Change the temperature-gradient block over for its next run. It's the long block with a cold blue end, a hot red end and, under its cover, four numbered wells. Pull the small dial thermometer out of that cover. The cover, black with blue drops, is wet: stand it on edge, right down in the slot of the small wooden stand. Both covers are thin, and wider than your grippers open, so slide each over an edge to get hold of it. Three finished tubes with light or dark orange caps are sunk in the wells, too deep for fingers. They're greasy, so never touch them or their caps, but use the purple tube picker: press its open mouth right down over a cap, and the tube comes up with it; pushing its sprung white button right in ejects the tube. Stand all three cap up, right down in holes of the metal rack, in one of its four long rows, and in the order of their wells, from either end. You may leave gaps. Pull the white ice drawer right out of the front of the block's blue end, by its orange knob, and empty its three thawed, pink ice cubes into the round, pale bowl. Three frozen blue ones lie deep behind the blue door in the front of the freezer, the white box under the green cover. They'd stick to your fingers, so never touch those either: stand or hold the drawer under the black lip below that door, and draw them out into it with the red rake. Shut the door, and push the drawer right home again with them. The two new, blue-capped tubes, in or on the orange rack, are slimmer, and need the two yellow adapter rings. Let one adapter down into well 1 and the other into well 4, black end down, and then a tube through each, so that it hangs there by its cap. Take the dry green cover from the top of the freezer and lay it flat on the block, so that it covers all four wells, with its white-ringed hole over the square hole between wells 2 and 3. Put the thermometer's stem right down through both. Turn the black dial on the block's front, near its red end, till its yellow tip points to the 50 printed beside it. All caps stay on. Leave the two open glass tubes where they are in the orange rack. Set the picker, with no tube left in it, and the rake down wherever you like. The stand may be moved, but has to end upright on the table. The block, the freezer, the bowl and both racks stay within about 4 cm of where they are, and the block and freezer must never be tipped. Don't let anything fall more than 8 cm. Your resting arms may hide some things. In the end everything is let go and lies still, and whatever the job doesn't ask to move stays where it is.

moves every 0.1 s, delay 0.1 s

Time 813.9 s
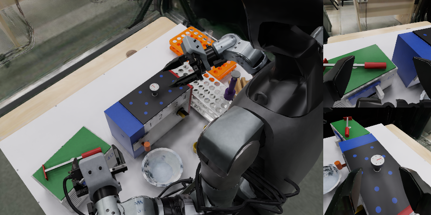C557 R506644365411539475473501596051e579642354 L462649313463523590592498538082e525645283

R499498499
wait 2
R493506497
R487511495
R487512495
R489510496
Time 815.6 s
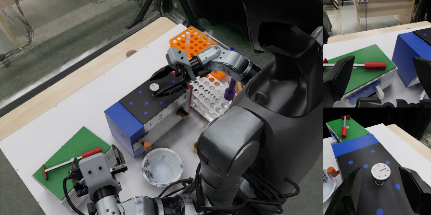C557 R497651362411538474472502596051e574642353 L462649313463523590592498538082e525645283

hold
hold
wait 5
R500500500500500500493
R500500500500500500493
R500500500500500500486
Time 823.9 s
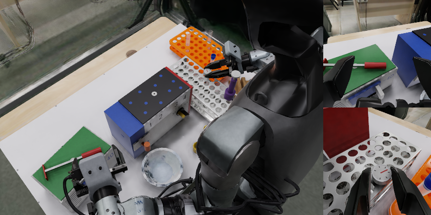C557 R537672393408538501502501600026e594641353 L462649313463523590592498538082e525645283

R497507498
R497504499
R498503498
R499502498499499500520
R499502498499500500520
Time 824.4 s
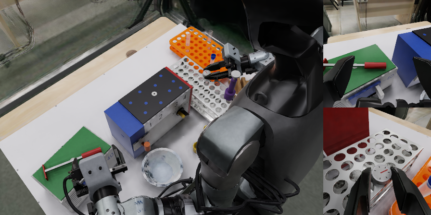C557 R537674393407537501501500600028e593641353 L462649313463523590592498538082e525645283

R498501498499500500514
R499501498
R499501498
R499501498
R499501498
R499501497
R499501498
R499501498
R499501498
R499501498
R499501498
R499501498
R499501498
hold
R507489499
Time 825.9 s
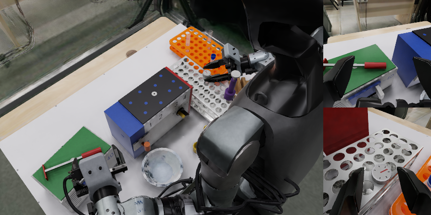C557 R537674393407537501502500600045e593641353 L462649313463523590592498538082e525645283

R514477499
R516464500501499501500
R513458503502498501500
R494456500503492498500
R477455497503487495500
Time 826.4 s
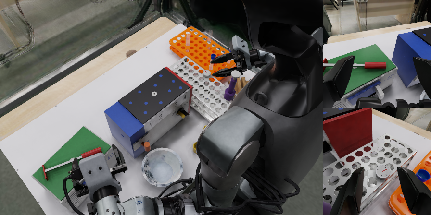C557 R542664392408540498499501600045e597639352 L462649313463523590592498538082e525645283

R463456491503483492500
R459460486503482489500
R462471484502486487500
R466480483501490487500
R470486484501492487500e476484534
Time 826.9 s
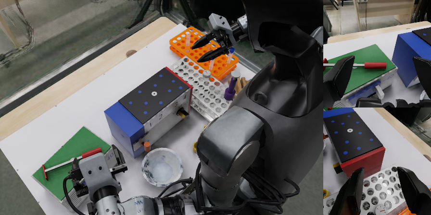C557 R525646388417551478474498597045e591636367 L462649313463523590592498538082e525645283

R470492483502493488500e473482531
R469497482502493488500
R467499479501493488500
R467504482501494488500
R468509485501494489500
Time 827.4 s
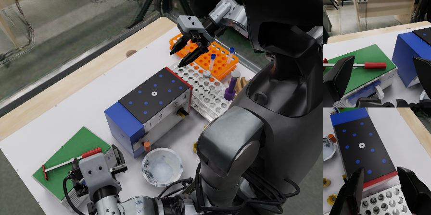C557 R510642378431565469460502592045e577629378 L462649313463523590592498538082e525645283

R470511488501494491500
R478508494502496493500
R481505498503496496500
R482503499503496498500
R482501499502495499500
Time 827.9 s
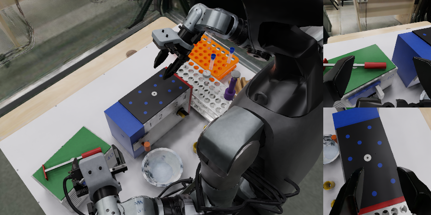C557 R500646372444574463452508587045e564625379 L462649313463523590592498538082e525645283

R484500500502496499500
R486499501502497500500
R487498500502497500500
R489497501502497501500
R488496502502497501500
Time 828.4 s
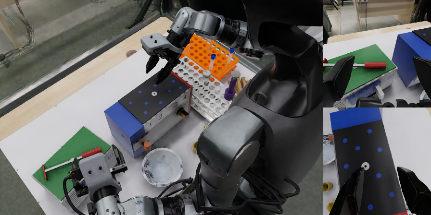C557 R495649370449576460447509585045e558622378 L462649313463523590592498538082e525645283

R489496501502497501500
R489495501502498501500
R492494502
R494493503
R495493503501499503500
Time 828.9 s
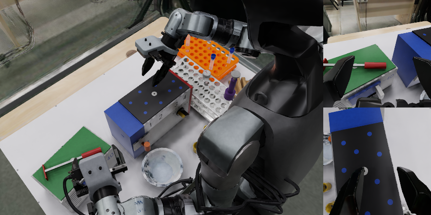C557 R493650369452578459445510583045e555621378 L462649313463523590592498538082e525645283

R495492503501499503500
R495492503
R495492503
R495492503502500503500
R495492503502500503500
R495492503502500503500
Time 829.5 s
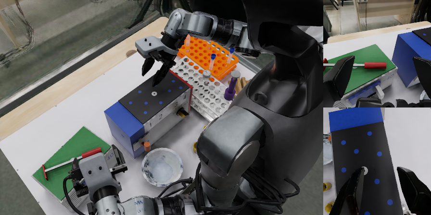C557 R493650369452577459444510583045e555621378 L462649313463523590592498538082e525645283

R495492504
R495492504
R496493503
R496494503
R496493503
R496493503
R496494503
R496494503
R496493503
R496493503
R496493503
R496494503
R496494503
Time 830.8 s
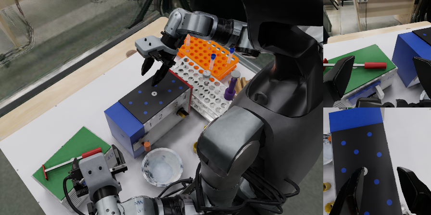C557 R493650369452577459444509583045e555621378 L462649313463523590592498538082e525645283

R496495502
R497495502
R497495502
R497496502
R497496502
R497496502
R497496502
R497496502
R497496502
R497496502
R498497501
R499498500
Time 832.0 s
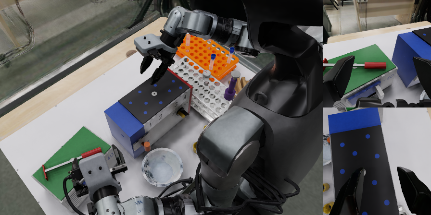C557 R492649369451577460444507583045e555620377 L462649313463523590592498538082e525645283

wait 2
R497507500
R495515500
R493521500
R495523502
R498519501
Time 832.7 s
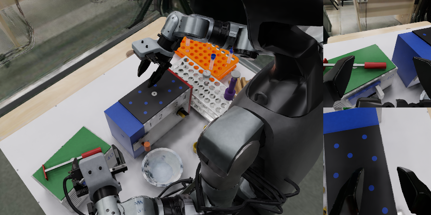C557 R490653369450576460444507583045e554621376 L462649313463523590592498538082e525645283

R500516501
R501510500
R501506500
R507504495
R511504490
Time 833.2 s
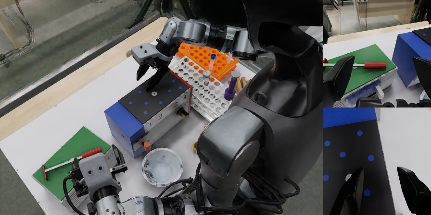C557 R489656370449576460444506583045e554622375 L462649313463523590592498538082e525645283

R515504486
R516504485
R515504485
R514504487
R512504489
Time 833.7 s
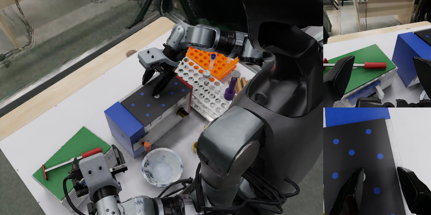C557 R494656365448576460445505583045e558626374 L462649313463523590592498538082e525645283

R509504492
R508504493
R508504493
R508504492
R509504492
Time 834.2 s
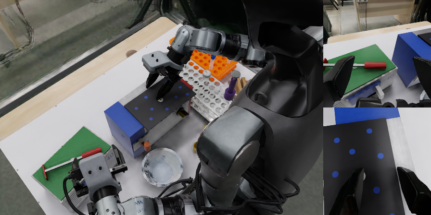C557 R496656362449576460445506583045e560628374 L462649313463523590592498538082e525645283

R508504493
R506504495
R504504497
R504504498
R504504498
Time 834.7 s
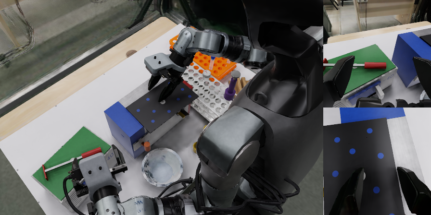C557 R498656361449576461445506583045e561629374 L462649313463523590592498538082e525645283

R504504498
R503504498
R503504498
R503504498
R503504498
R503504498
R503504498
R503504498
R503504498
R503504498
R501494500
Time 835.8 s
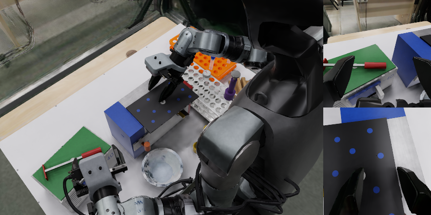C557 R498656361448576461444505583045e561629374 L462649313463523590592498538082e525645283

R500483502
R500470502
R498459502499498502500
R495461507501493507500
R493467513504489511500
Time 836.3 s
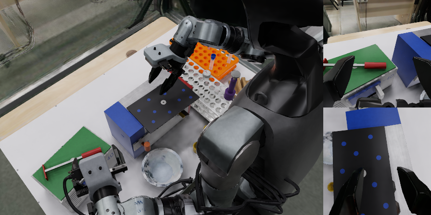C557 R498648362451578461443505582045e559625377 L462649313463523590592498538082e525645283

R492472513506485516500
R493472511507484518500
R496473506507485520500
R499474502507486521500
R502474496507487522493
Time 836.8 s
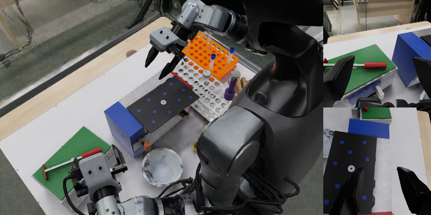C557 R498639367444570457429485569045e563622381 L462649313463523590592498538082e525645283

R504473492508488523493e521503504
R506475489508490524486e524506502
R509476484509490524487
R510478480509492524492
R511478480510493525500
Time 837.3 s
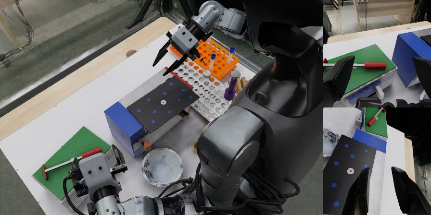C557 R502634363432556453428457554028e574626381 L462649313463523590592498538082e525645283

R512481479511495525500
R513484478511496525500
R514488476512498525500
R515492474512498525500
R515497474513499524500
